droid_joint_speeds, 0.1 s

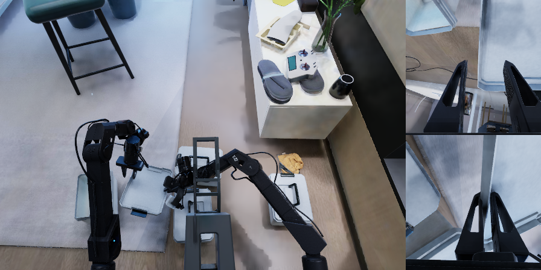R joints 69 123 -97 -14 -28 -148, 260 178 213, 1 63 -77, 29 74 61, 8. L joints -15 77 -93 64 24 -5, 311 332 290, -41 24 -88, -22 -96 -17, 33. Camera -119 7 1291, 53 0 -85, -3 -100 -2

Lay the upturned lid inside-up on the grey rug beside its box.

[0.00, 0.00, 0.00, 0.00, 0.00, 0.00, 1.00, 0.09, 0.00, 0.15, -0.18, -0.06, 0.08, 0.64]
